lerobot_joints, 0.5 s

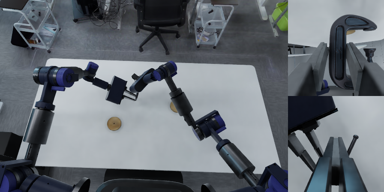R joints 154 -99 -105 -56 22 89 -15, 595 87 200, 30 41 -86, 81 -59 0, 0. L joints -14 81 -104 67 -63 57 -38, 548 88 111, -13 -87 -48, 97 -20 11, 23. Camera 17 15 1236, 44 1 -90, 5 -100 1
{"right_j1.pos": 154.3, "right_j2.pos": -98.9, "right_j3.pos": -105.2, "right_j4.pos": -55.9, "right_j5.pos": 21.7, "right_j6.pos": 89.0, "right_j7.pos": -14.9, "right_grip.pos": 0, "left_j1.pos": -13.6, "left_j2.pos": 81.5, "left_j3.pos": -103.7, "left_j4.pos": 66.5, "left_j5.pos": -63.0, "left_j6.pos": 56.7, "left_j7.pos": -38.5, "left_grip.pos": 25}

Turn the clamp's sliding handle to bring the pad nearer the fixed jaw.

{"right_j1.pos": 154.6, "right_j2.pos": -98.6, "right_j3.pos": -105.2, "right_j4.pos": -55.4, "right_j5.pos": 21.8, "right_j6.pos": 88.8, "right_j7.pos": -15.4, "right_grip.pos": 0, "left_j1.pos": -13.6, "left_j2.pos": 81.5, "left_j3.pos": -103.7, "left_j4.pos": 66.5, "left_j5.pos": -63.0, "left_j6.pos": 56.7, "left_j7.pos": -38.5, "left_grip.pos": 0}
